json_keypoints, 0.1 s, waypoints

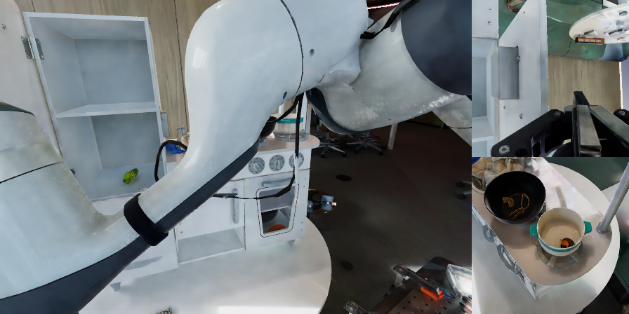R 447 764 277, 91 21 -35, -21 98 2, 0. Camera -5 536 453, 83 -45 -31, -48 -87 -3
{"arm": {"points": [337.7, 738.8, 319.3, 449.5, 753.7, 277.1, 445.2, 773.3, 277.5]}}

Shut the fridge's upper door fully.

{"arm": {"points": [378.4, 723.7, 322.1, 490.3, 736.4, 279.3, 486.3, 756.1, 279.4]}}
